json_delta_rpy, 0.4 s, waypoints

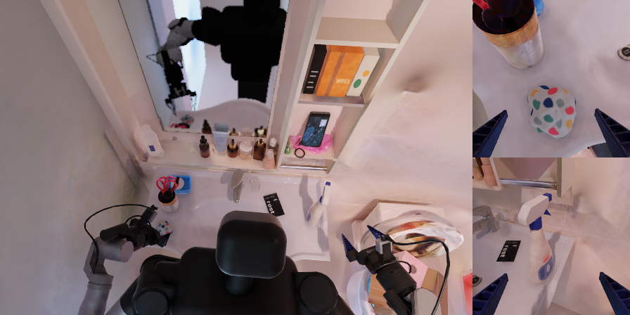R 241 -414 235, 88 38 -29, 39 -92 -1, 103. L 248 336 84, 57 -28 -77, -45 -89 -1, 102. Camera -112 0 1238, 53 3 -85, 8 -100 1

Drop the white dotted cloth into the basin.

{"left": {"position": {"x": 5.7, "y": -6.2, "z": -44.1}, "rotation": {"roll": 0.0, "pitch": 0.1, "yaw": 0.1}, "grip": 0.93}}
